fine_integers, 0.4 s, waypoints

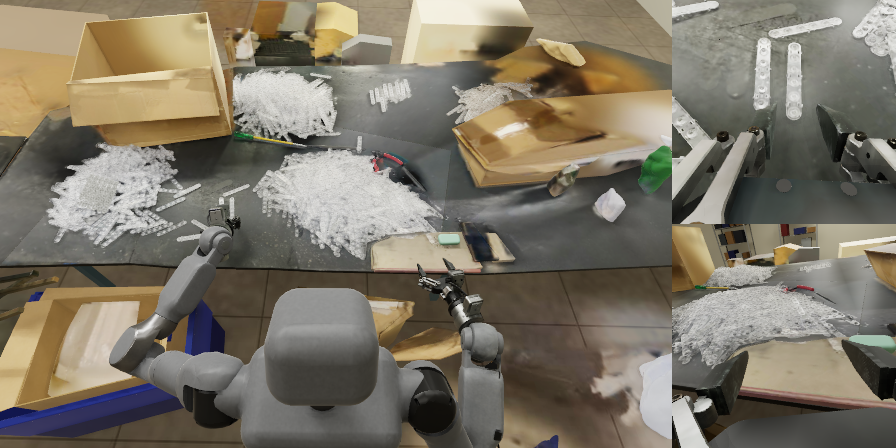R 418 -333 140, 92 26 -28, 26 -96 -1, 88. L 642 375 32, 75 14 -64, 18 -98 0, 37. Camera -104 -6 1140, 55 -2 -83, 2 -100 3
41831,-33300,14042,-23715,-3057,-17661,8820,64242,37525,3207,-27673,-2495,-12912,3714

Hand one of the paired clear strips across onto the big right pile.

41831,-33300,14042,-23715,-3057,-17661,8820,64366,37586,2695,-27651,-2502,-12895,3677
